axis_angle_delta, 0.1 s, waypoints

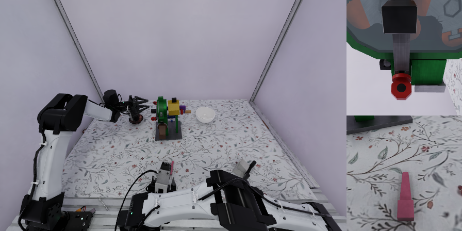R 151 42 38, 87 -18 -46, -21 -98 -1, 47. L 515 172 158, 19 -98 0, -2 0 -100, 39. Camera -74 2 598, 74 3 -67, 2 -100 -2

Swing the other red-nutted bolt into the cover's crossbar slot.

right position: 0.0 0.0 0.0; rotation: -0.21 0.97 -0.09 0.7; gripper: 4.8
left position: 0.0 -0.1 0.3; rotation: -0.05 -1.00 0.08 1.3; gripper: 3.8
